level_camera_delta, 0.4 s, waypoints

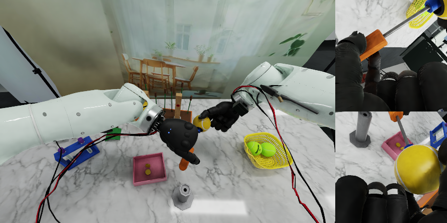R 123 404 293, -95 7 -31, -5 -100 -6, 60, tips -15 -103 204, -9 -179 195, -10 -130 105, 7 -131 92, 23 -123 99. L 64 411 193, 30 95 -8, 88 -30 -36, 18, tips -17 128 205, -27 162 189, -21 130 100, -12 126 85, 11 123 92. Camera 611, 0 74 68, 100 0 0

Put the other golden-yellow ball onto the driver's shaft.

R500500499500500500457t500500500i500500500 L502500502500500500482t499501500i499501500l500500500
